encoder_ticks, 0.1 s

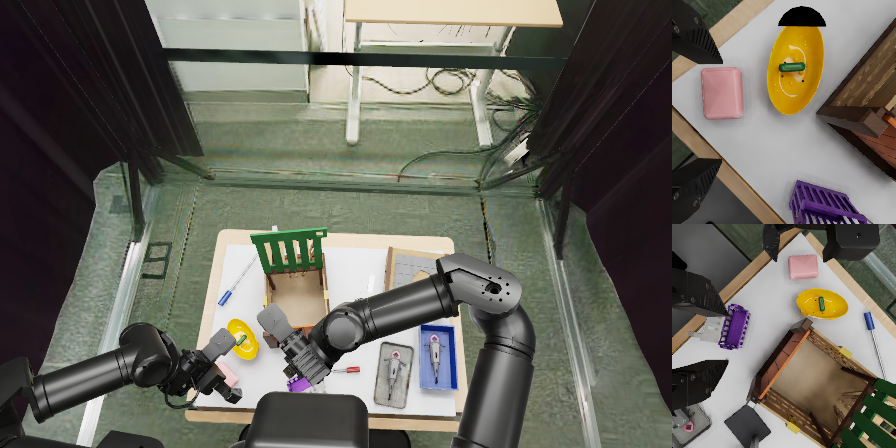R joints -98 -22 105 -127 -155 23 -68, 253 42 247, 12 12 -98, 71 -71 0, 51. L joints -65 84 -97 -134 89 56 25, 225 260 79, 8 -11 -99, -68 -73 2, 102. Camera 65 -44 1292, 47 2 -88, 4 -100 0
937,1797,3245,602,285,2309,1278,51,1307,3001,941,519,3057,2680,2329,102

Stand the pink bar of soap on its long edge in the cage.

937,1797,3245,602,285,2309,1278,52,1297,2981,947,546,3098,2709,2356,101
